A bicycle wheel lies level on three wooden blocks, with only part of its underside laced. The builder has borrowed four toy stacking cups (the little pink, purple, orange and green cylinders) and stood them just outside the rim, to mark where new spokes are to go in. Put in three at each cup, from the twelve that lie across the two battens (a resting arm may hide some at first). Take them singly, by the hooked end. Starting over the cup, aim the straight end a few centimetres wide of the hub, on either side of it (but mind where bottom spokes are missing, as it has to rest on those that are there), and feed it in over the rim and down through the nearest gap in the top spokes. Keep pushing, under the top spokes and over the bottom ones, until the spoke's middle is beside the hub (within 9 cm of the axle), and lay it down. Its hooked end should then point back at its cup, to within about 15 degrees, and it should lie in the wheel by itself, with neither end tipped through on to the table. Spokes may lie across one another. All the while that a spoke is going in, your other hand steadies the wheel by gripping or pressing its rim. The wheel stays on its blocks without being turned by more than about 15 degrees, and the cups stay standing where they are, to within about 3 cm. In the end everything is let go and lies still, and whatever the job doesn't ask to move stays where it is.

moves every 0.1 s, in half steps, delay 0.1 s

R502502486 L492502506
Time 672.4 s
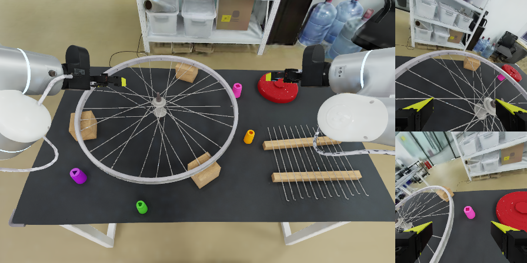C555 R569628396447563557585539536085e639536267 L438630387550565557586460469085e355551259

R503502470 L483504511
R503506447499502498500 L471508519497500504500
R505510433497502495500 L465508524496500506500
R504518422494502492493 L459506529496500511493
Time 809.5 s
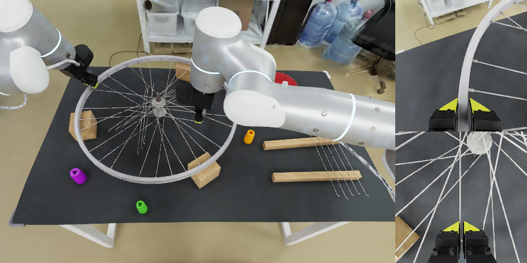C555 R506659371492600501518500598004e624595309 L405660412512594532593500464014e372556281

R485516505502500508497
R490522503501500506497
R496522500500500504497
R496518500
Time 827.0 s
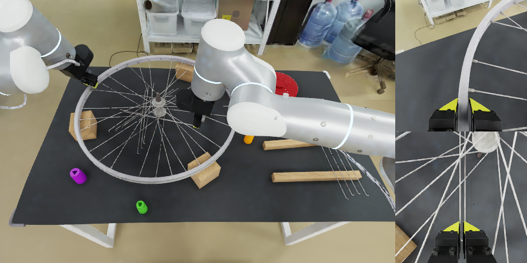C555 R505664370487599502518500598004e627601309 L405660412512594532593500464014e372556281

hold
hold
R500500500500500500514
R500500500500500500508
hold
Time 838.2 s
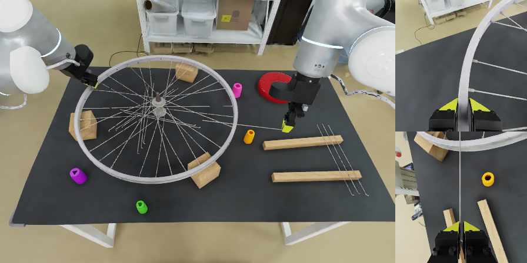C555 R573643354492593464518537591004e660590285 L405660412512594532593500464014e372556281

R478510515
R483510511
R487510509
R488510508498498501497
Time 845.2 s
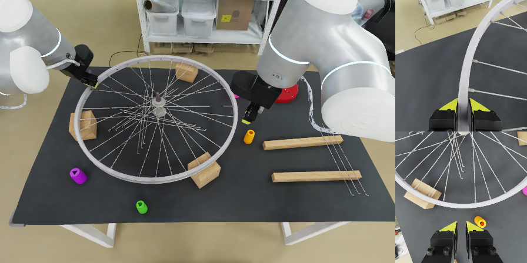C555 R544633352487599505544501590012e660587284 L405660412512594532593500464014e372556281

R574522470499526498505
R573522471499528498505
R573522471499528498500
R573522471499528498500
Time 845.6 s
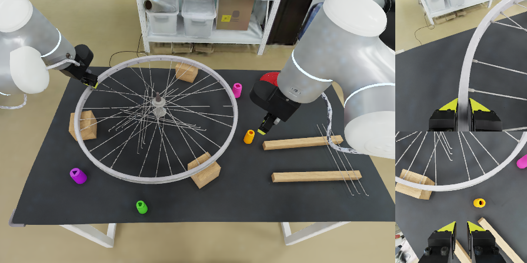C555 R557637347489599507561501579016e669586273 L405660412512594532593500464014e372556281

R574522470501528497500
R574522470501528497500
R573524468498528496500
R574524470498530496500
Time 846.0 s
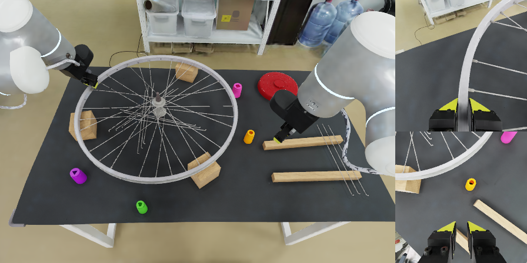C555 R569641342491599509576501565016e677583259 L405660412512594532593500464014e372556281

R573522471499530498505
R573522468498528496505
R575524467498528496500
R572522469498526496500
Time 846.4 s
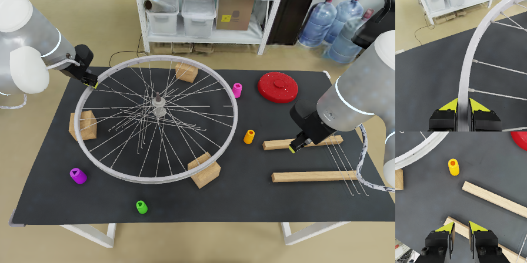C555 R582645337493599510587502548020e681578245 L405660412512594532593500464014e372556281

R573524468498526496500
R573524468499526498500
R574526465498524496500
R574526465497522495500
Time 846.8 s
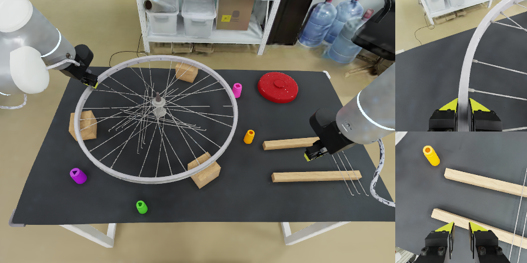C555 R594649332495599511595501532020e682571230 L405660412512594532593500464014e372556281

R573524466498520496500
R573524466498520496500
R575526463496518497505
R573526464496516497505
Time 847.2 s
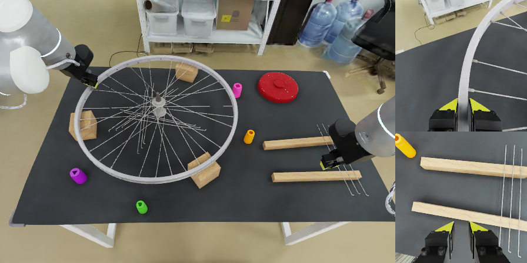C555 R606653327496599512598501521022e680563216 L405660412512594532593500464014e372556281

R573526464496514497500
R573528462496512497500
R547520472496508497500e474462466
R539520474496504497500e480474474
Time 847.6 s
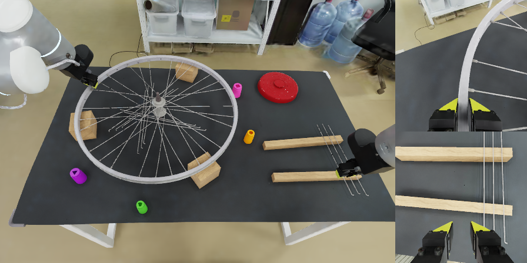C555 R618657322497599511599501513025e675556206 L405660412512594532593500464014e372556281

R539518479
R539522476497504499500
R523516484
R518512487
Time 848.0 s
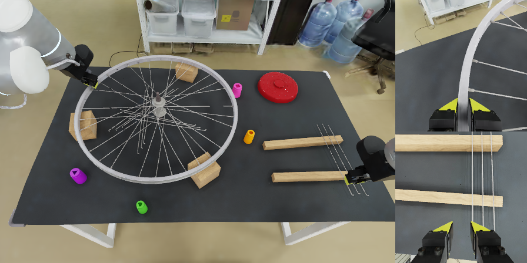C555 R625660319499599511599500512025e674554202 L405660412512594532593500464014e372556281

R517510489
R516512488
R513512489
R512510492
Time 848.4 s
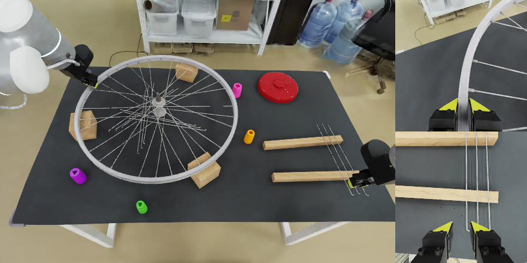C555 R628662318499599511599500512025e674555200 L405660412512594532593500464014e372556281

R510508493
R510506493
R508506494
R508506494
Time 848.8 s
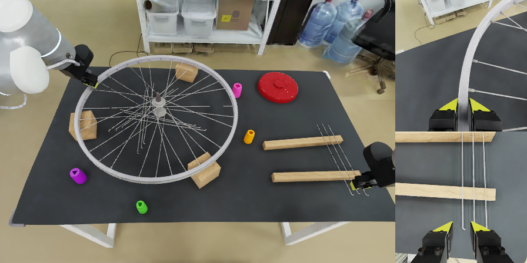C555 R630663317499599511599500512025e674555198 L405660412512594532593500464014e372556281

R504504494
R500502496e504510496
hold
hold
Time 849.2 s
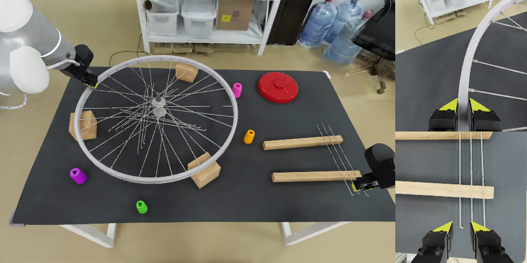C555 R631664316499599510599500512025e674556197 L405660412512594532593500464014e372556281

hold
hold
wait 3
R500516504500500500486
R500530509500500500486
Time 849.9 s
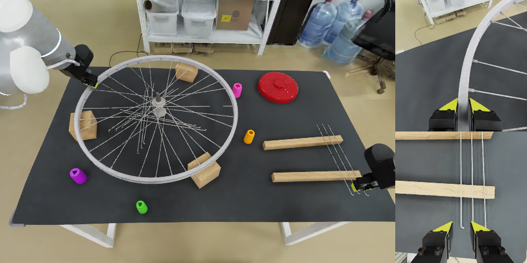C555 R630664317498599511599500512019e675557198 L405660412512594532593500464014e372556281

R503534505497500499492
R504530503
R504522503
R503520501
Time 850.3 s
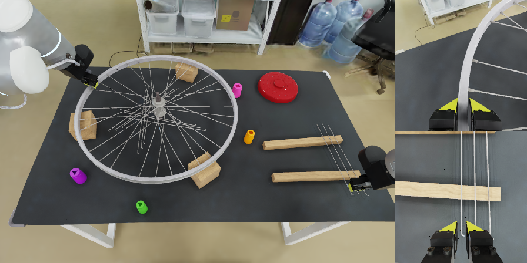C555 R630669317499599510599500512012e676559201 L405660412512594532593500464014e372556281

R502518499
R502516499
R502514499
R501510502
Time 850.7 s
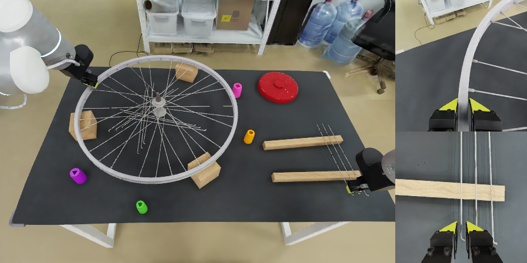C555 R630672317499599510599500512012e677561202 L405660412512594532593500464014e372556281

R503508501
R503502501500500500488
R503498501500500500488
hold
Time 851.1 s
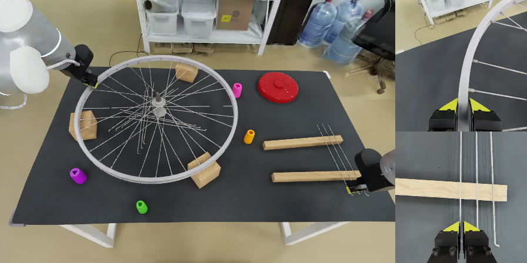C555 R630673317499599510599500512004e678562202 L405660412512594532593500464014e372556281

hold
R504500498
R504502498
hold
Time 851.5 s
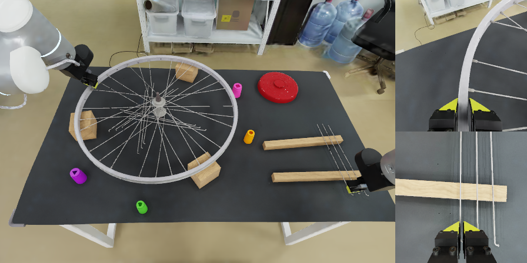C555 R630673317499599510599500512004e678561202 L405660412512594532593500464014e372556281

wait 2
R501486502
R501472502
R498454510
R494446514
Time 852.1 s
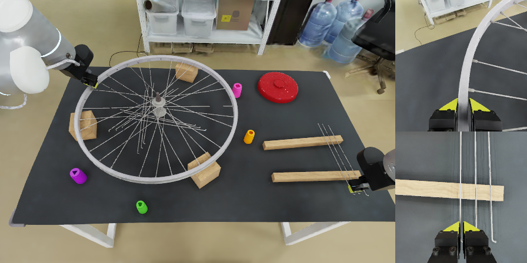C555 R630669317498600509599501512004e677559203 L405660412512594532593500464014e372556281

R476432546504496498497
R459422571504494498497
R448410593505480497497
R442408600506468499497
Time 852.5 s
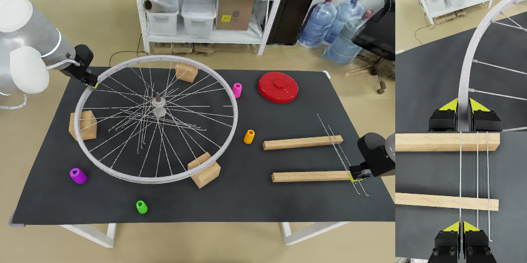C555 R625657326499600507598499517004e677559210 L405660412512594532593500464014e372556281

R442414598507464501497
R442424591505460502497
R443436579504460503497
R445444574502462504497
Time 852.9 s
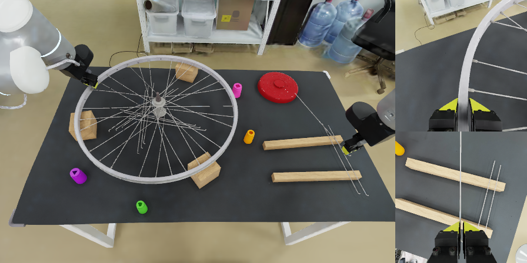C555 R616643341498600508590498544004e681569227 L405660412512594532593500464014e372556281

R448464570501462502497
R449480572501462502497
R448494566501462502497
R451500562501462502497
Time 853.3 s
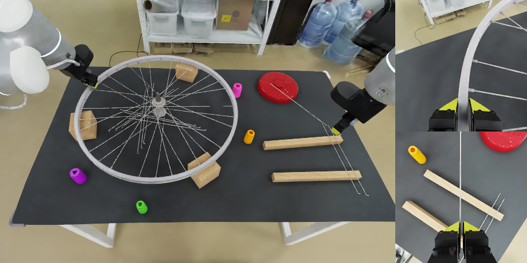C555 R609638354497600507574497567004e681577244 L405660412512594532593500464014e372556281

R451504560498462501497
R453506559498464501497
R452504562498462501497
R453504559498462501497
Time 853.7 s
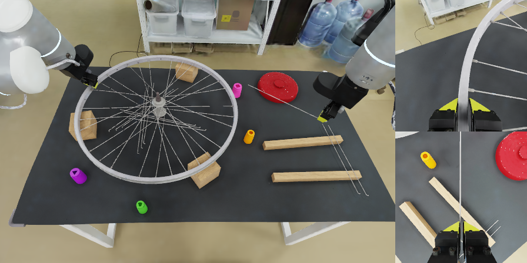C555 R602639365496600505552497585004e677584259 L405660412512594532593500464014e372556281

R451504560498462501497
R453504559500462500497
R453504559500462500497
R454504556497462499497
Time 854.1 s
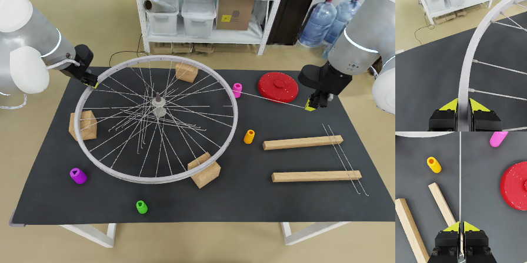C555 R595639376496600504525497597004e671589272 L405660412512594532593500464014e372556281

R452504557497464499497
R451504560498466501497
R451504560498466501497
R452506562497466499497
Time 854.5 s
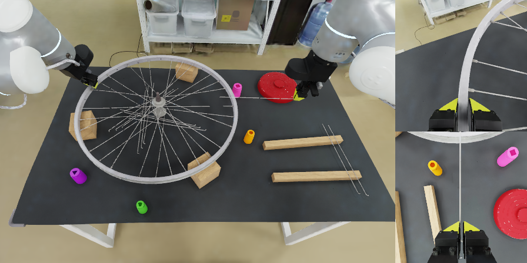C555 R588639387496600502498498600004e662592284 L405660412512594532593500464014e372556281

R451506562499466498497
R448506562499468498497
R449506559497470499497
R450506561498472501497
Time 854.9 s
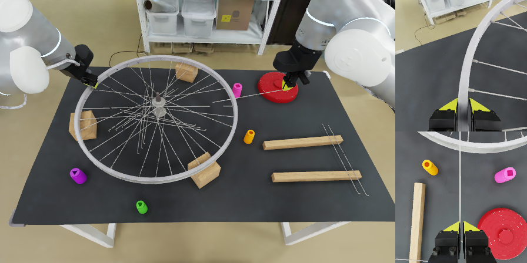C555 R581640399498600500473499596004e650594295 L405660412512594532593500464014e372556281

R451506562498476501497
R451506560497480499497
R451508562499482498497e418494545
R448508562500484500497
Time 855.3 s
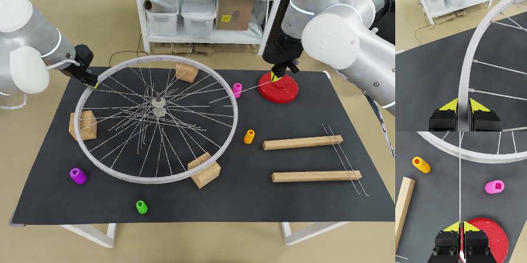C555 R573641412498600499457499590004e637594303 L405660412512594532593500464014e372556281

R466508539499492498497
R469512533
R472514534500496500497
R469516533
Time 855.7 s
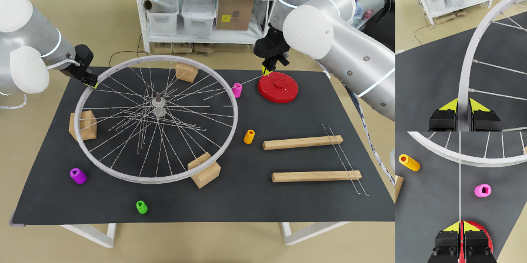C555 R568642420498600500453499588004e626594308 L405660412512594532593500464014e372556281

R475514521498498501497
R478512518
R482510518
R481510516
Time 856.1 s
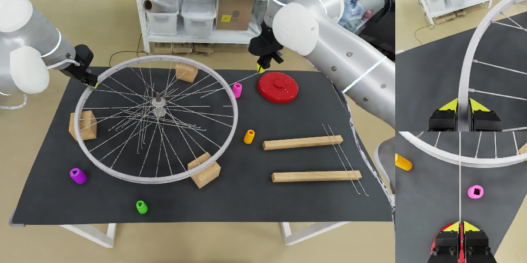C555 R565644424498600499452500588004e620595311 L405660412512594532593500464014e372556281

R484508512
R485508510
R485506510
R487506509
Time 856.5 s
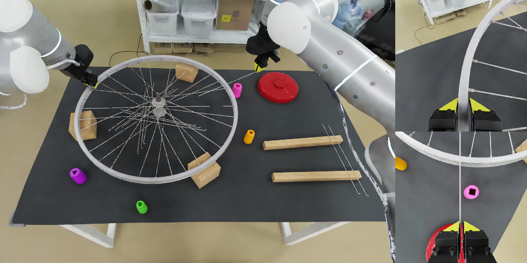C555 R564645426498600499452500588004e615595312 L405660412512594532593500464014e372556281

R487506509
R487506506
R488504504
R491504500
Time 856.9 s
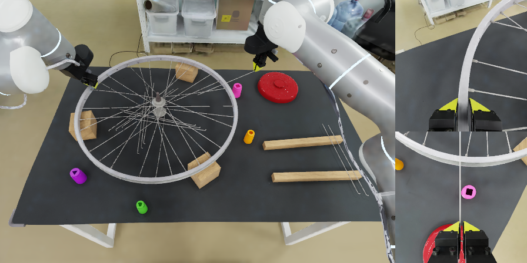C555 R563646428498600499452500588004e613596313 L405660412512594532593500464014e372556281

R493502499
R493502499
R493502499
R493502499
R495502498
hold
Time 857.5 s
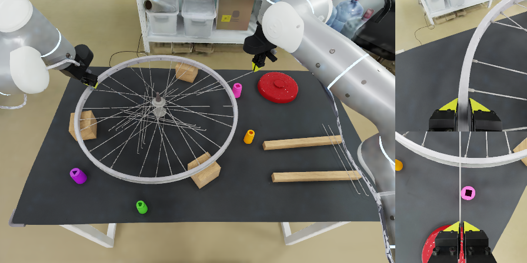C555 R562646428498600499452500588004e612596313 L405660412512594532593500464014e372556281

hold
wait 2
R484510495502498495497
R470518488505498491497
R455526477502496495497
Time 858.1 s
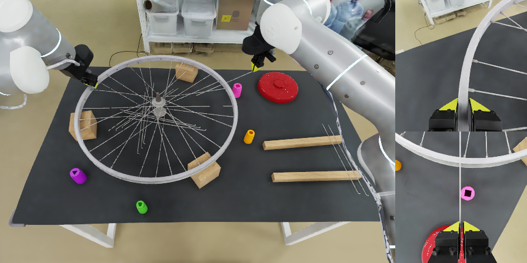C555 R560647427501600501452499588004e612596313 L405660412512594532593500464014e372556281

R453528472
R449522469
R439514463
R452508470
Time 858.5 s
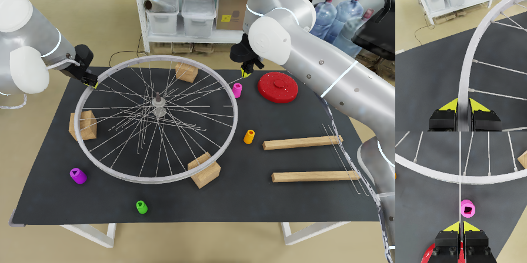C555 R550651421502600501452500588004e613598313 L405660412512594532593500464014e372556281

R449506469499496503497
R444506468
R456506475499498503497
R453506472
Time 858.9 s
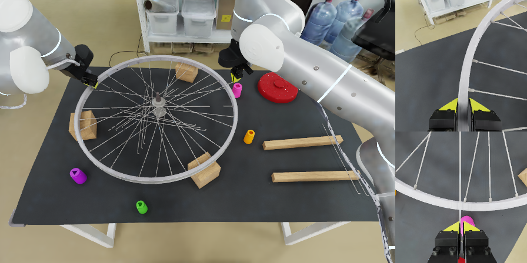C555 R540652416500600500451500587004e612598313 L405660412512594532593500464014e372556281

R444502468
R454500474
R449508474496496504497
R445514469495500509497
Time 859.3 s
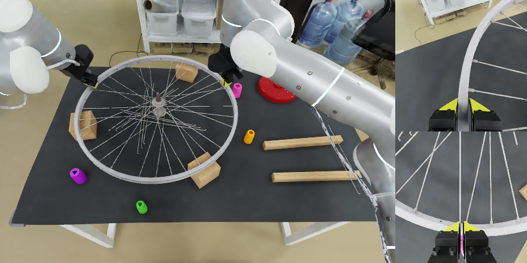C555 R531653411499600499451500587004e611599313 L405660412512594532593500464014e372556281

R436516465497500508497
R433516460496498506497
R433516460496498504497
R434512461
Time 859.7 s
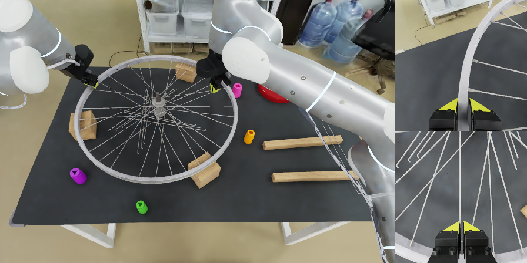C555 R519656404495600497452500588004e609601314 L405660412512594532593500464014e372556281

R436508465497498504497
R442508468
R454506476
R474502484
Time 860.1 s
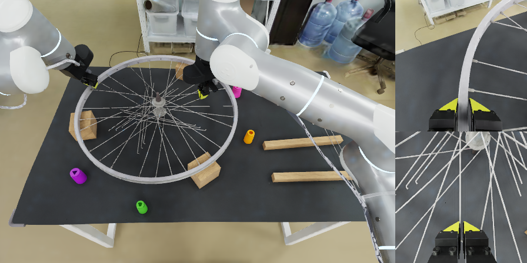C555 R509658399493600496452500588004e606602315 L405660412512594532593500464014e372556281

R481510489498498505497
R488518493497498508497
R491522491495500507497
R494520492496500504497
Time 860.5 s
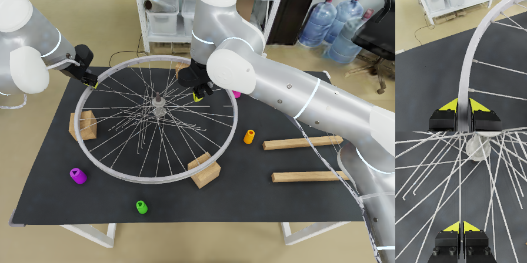C555 R506660397490599494451500587004e605604315 L405660412512594532593500464014e372556281

R493514495496500504497
R494512496
R497510499497500504497
R495506498
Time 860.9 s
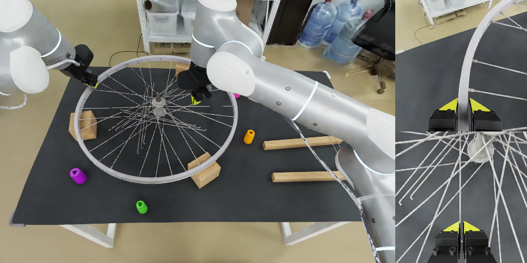C555 R504662396488599493451500587004e605606315 L405660412512594532593500464014e372556281

R494506496
R493504495
R496502496
hold
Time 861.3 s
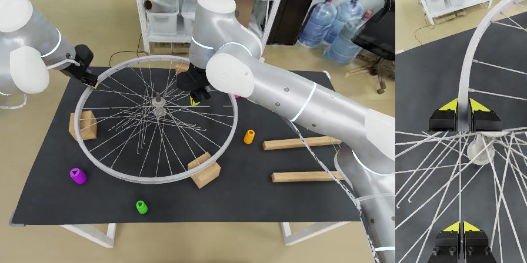C555 R503663395487599492451501587004e605607315 L405660412512594532593500464014e372556281

hold
hold
R500500500501500502514
R500500500501500502508
hold
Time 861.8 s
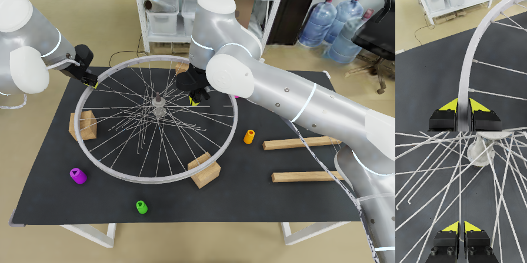C555 R503663395487599492450500587013e605607315 L405660412512594532593500464014e372556281

hold
hold
hold
hold
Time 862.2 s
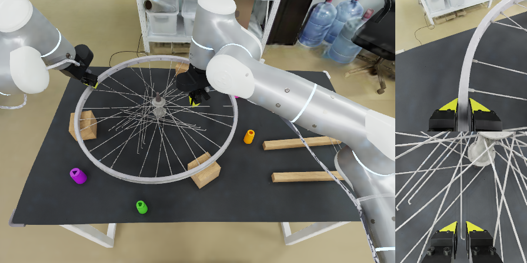C555 R503663395487599492451500587012e605606315 L405660412512594532593500464014e372556281

R503484501
R503468501
R506444504
R512428505
R539416488503502501500
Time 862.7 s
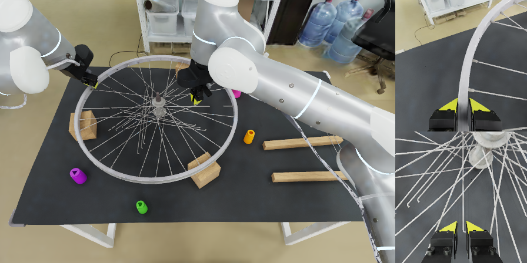C555 R505656395487599492451501587012e608603314 L405660412512594532593500464014e372556281

R564412471503504501500
R581412460503510501500
R588418456500518500500
R589420454500526500500
